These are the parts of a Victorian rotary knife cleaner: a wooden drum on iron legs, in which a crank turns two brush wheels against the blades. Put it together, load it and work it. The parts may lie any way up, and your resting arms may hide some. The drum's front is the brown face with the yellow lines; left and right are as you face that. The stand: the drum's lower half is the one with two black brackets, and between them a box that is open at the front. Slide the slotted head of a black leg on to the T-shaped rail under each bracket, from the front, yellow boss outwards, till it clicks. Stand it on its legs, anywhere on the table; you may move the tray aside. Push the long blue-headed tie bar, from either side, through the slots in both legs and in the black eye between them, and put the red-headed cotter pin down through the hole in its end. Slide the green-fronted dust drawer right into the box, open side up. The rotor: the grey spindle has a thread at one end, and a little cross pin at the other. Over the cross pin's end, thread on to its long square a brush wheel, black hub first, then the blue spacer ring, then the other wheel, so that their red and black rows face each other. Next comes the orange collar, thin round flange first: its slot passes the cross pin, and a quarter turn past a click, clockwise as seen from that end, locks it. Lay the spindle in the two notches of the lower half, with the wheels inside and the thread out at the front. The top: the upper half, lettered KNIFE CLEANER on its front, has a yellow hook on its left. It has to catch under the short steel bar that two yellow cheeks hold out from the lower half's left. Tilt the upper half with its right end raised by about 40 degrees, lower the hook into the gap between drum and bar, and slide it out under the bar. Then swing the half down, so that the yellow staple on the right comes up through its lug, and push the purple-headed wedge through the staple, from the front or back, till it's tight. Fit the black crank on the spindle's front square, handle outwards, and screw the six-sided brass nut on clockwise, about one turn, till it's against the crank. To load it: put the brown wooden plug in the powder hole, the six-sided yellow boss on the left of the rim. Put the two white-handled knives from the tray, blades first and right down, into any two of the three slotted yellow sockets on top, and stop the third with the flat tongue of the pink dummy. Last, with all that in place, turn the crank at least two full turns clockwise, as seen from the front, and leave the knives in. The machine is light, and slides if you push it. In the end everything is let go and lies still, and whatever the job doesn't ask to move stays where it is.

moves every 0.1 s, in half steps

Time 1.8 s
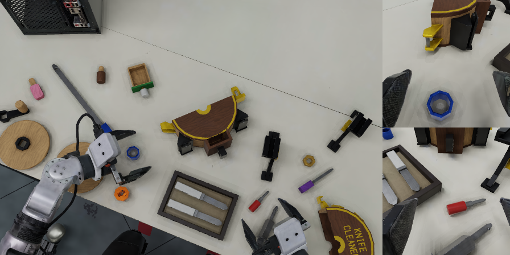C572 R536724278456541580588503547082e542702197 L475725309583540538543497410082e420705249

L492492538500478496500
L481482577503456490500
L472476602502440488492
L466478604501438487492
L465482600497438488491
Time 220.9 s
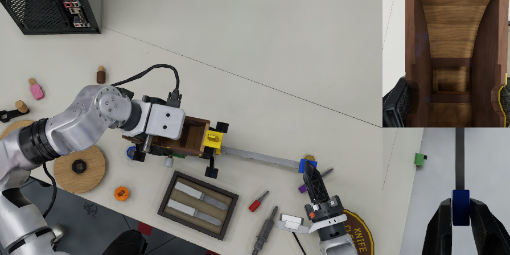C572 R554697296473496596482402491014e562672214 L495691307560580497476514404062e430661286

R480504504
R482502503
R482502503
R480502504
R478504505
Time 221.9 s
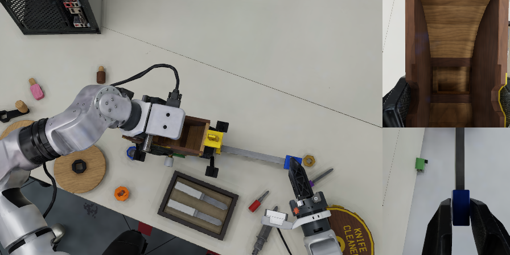C572 R547698298473496596484402492014e562674214 L495691307560580497477514404062e429661286

R480502504
R479502502
R477502503
R479500502
R480502504
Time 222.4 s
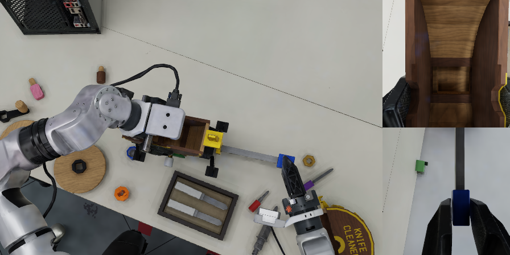C572 R544698299473496596484402492014e562675215 L495691307560580497476514404062e429661286

R480500504
R477502503
R477500503
R477500503
R478500505
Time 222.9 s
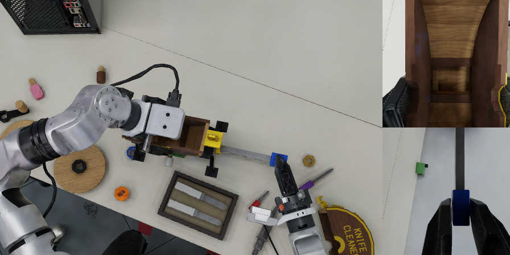C572 R541699300473496596484402492014e561677215 L495691307560580497477514404062e429661286

R478500505
R479500502
R477500503
R475500503
R475500503
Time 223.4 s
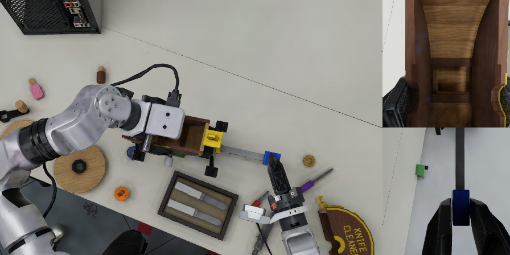C572 R538700300474496596484402492014e561678216 L495691307560580497477514404062e429661286

R478500505
R477500503
R477500503
R475500503e494518500
R477500503e494518500
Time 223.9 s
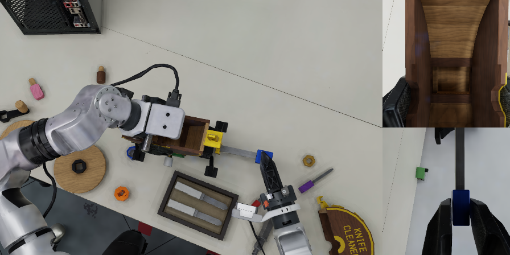C572 R534700301474496596485402492014e561681217 L494692307560580497477514404062e429661286

R478498505
R478498505
R477498503
R479498502
R477500503
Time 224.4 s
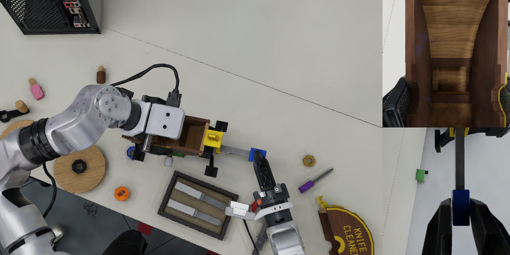C572 R531701302474496596484402492014e560684218 L495692307560580497477514404062e429661286

R475500503
R475500502
R477498501
R477500503
R475500503
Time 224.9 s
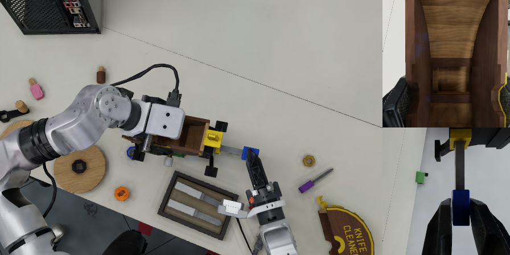C572 R528701303473496596484402492014e559686219 L495692307560580497477514404062e429661286

R475500503
R478500500
R478500500
R477500501
R475500502
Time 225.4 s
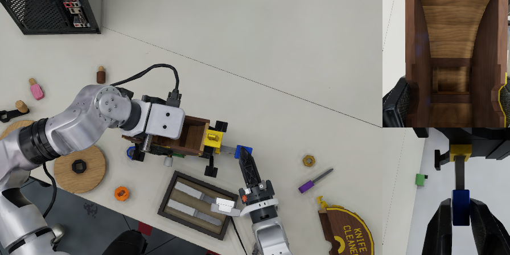C572 R525702304473496596484402492014e558688221 L494692307560580497477514404062e429661286

R477500503
R477500503
R475500502
R475500502
R477500501
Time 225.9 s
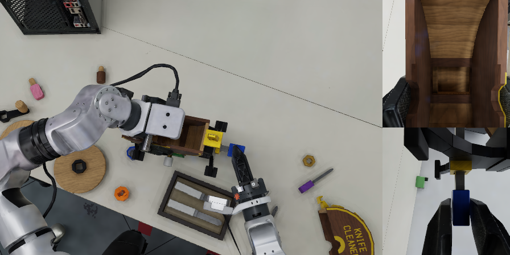C572 R521702305473496596484402492014e557690223 L494692307560580497477514404062e429661286

R477498501
R475500502
R475500502
R477500501
R483498500
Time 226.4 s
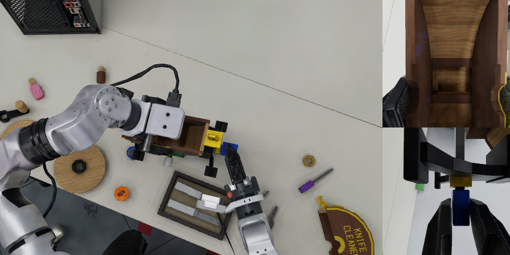C572 R518703306473496596484402492014e555692224 L495692307560580497477514404062e429661286

R487498499
R490498497
R490498497
R490498497
R490498497
R492498497
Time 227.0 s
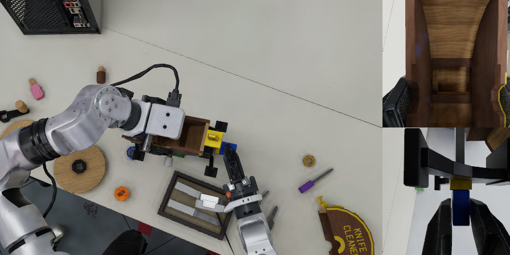C572 R518703306473496596483402491014e555692225 L495692307560580497477514404062e429661286

R492498497
R493498499
R493498499
R495498498
R497500499500498500520
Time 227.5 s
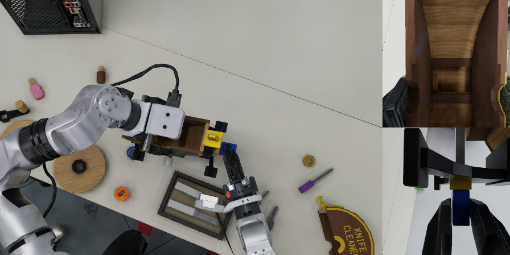C572 R518703306474496596483402491016e555692224 L494692307560580497477514404062e429661286

R500500500500500500520
R507502486500502500515
R517504474
R522502463 L500500504
R522502463
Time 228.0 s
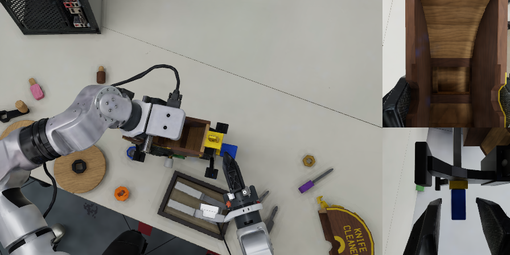C572 R518703301472496596484402491033e556691221 L495692306560580496476514404062e430661286

R519502462
R519502462
R516500476
R511500491
R510502498
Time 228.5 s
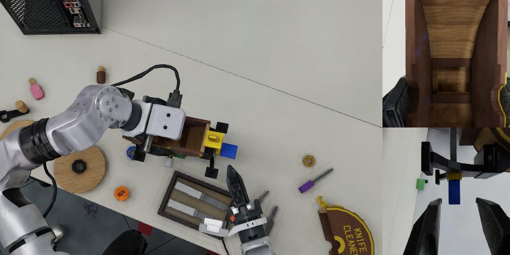C572 R519703295472496596484402491033e557689216 L495692307560580497476514404062e430661286

R513504499
R513504499
R513504499
R509504501
R506502500
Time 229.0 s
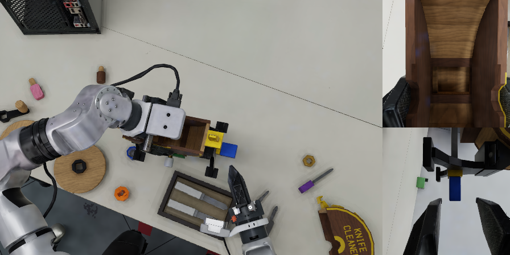C572 R520703295473496596483402491033e557689215 L495692307560580497476514404062e430661286

R504502500
hold
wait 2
L524502527496486500490
L550506553489472500490
L562514568487462505490
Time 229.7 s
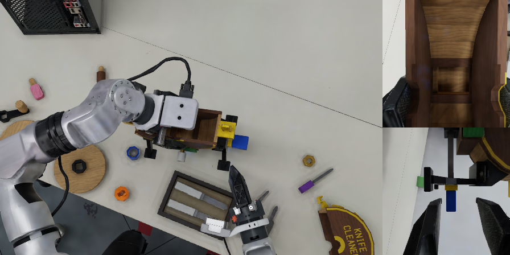C572 R520703295473496596483402491033e557689215 L502692311561579499484510402062e437661289

L551524568485458510490
L542532556485456517490
L538534545489458520490
L526542533490464519490
L516554524494470517490
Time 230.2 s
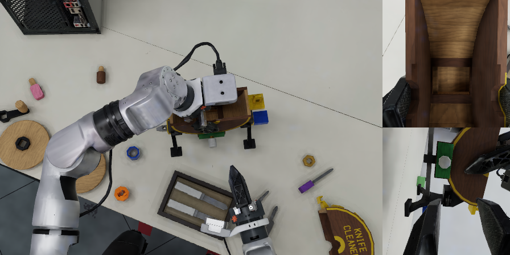C572 R520703295473496596483402491033e557689215 L513698320552585506509501400062e457661291

L502558516498482512490
L495558509500492506490
L495550504
L504540499
L509528496502506499490
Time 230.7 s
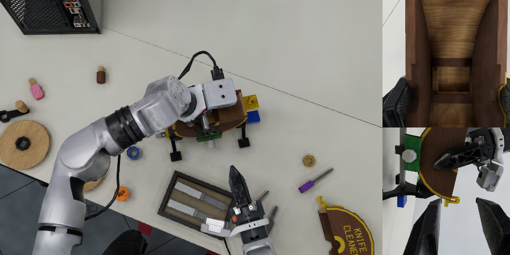C572 R520703295473496596483402491033e557689215 L513712323546588509520500402062e459668291

L509526494502506499490
L505514496
L499508498
L499504496
L499504496
L499504496
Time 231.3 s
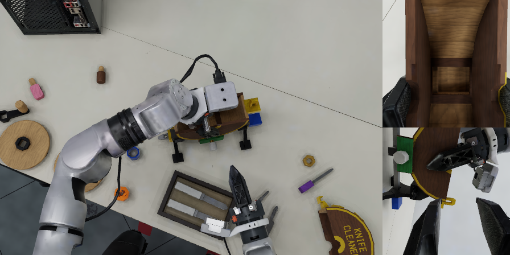C572 R520703295473496596483402491033e557689215 L514714322547588509518501402062e460670291

L499504496
L499504498
hold
L499504498
hold
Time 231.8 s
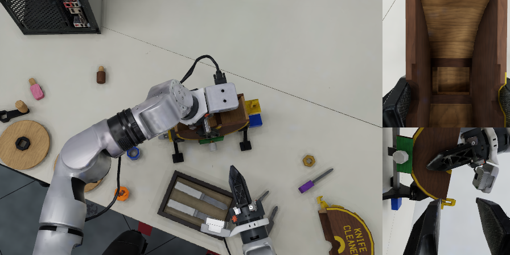C572 R520703295473496596483402491033e557689215 L514714322547588509517501401062e459670291

hold
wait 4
L498502501498500501514
L498502501498500501511
L491488499498498501508
L485472495
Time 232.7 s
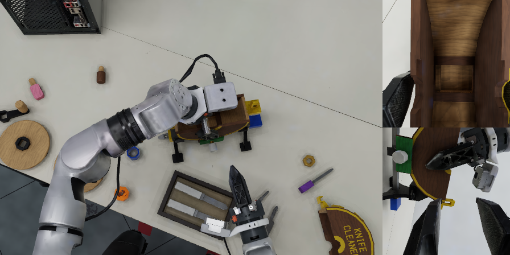C572 R520703295473496596483402491033e557689215 L513713323546588510518502402072e459669291

L481462490
L483460490
L485462489
L485462489
L490474491
